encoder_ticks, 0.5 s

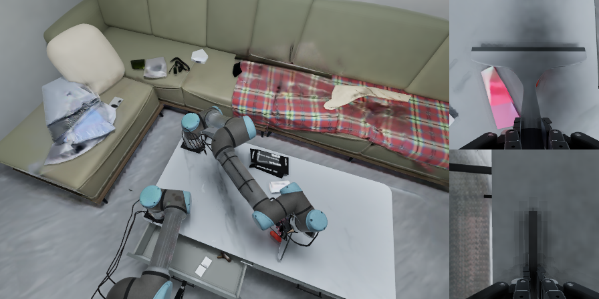R joints 14 -18 72 -56 -77 -89, 276 -574 57, 0 100 -3, 1 3 100, 11. L joints 50 -37 32 -73 -96 152, 660 -165 371, -22 4 -97, -19 -98 0, 28. Camera 463 -425 1453, -16 46 -87, 94 33 0
2202,1845,2864,1414,1177,1032,11,2621,1622,2410,1219,953,3776,28

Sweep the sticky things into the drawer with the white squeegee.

2202,1845,2864,1414,1177,1032,0,2627,1663,2378,1238,971,3886,0
